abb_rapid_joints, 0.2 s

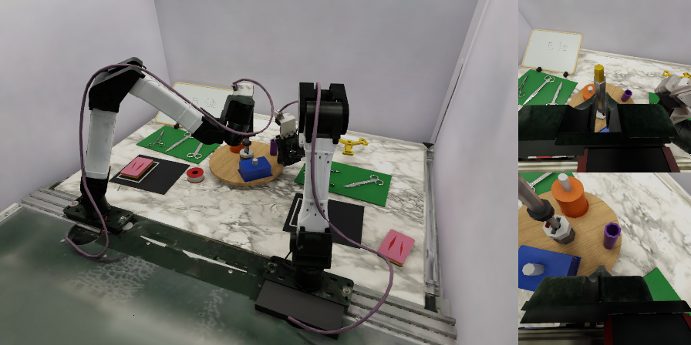R joints 17 110 53 22 -32 -23, 415 -96 46, 50 71 -50, 82 -57 3, 0. L joints -55 110 66 27 -67 -16, 391 15 172, 97 23 -12, 23 -97 1, 16. Camera -473 -370 673, 75 29 -59, 37 -93 0
T_ROB_R: MoveAbsJ [17.1,110.4,52.9,22.0,-31.9,-22.8], vmax, fine, tool0;
T_ROB_R: g_MoveTo 0.0;
T_ROB_L: MoveAbsJ [-55.4,110.3,66.2,27.2,-67.2,-16.3], vmax, fine, tool0;
T_ROB_L: g_MoveTo 16.0;

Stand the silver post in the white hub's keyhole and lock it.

T_ROB_R: MoveAbsJ [17.2,110.6,52.6,19.9,-31.3,-22.5], vmax, fine, tool0;
T_ROB_L: MoveAbsJ [-55.6,109.9,66.0,27.1,-67.4,-16.4], vmax, fine, tool0;
T_ROB_L: g_MoveTo 0.0;
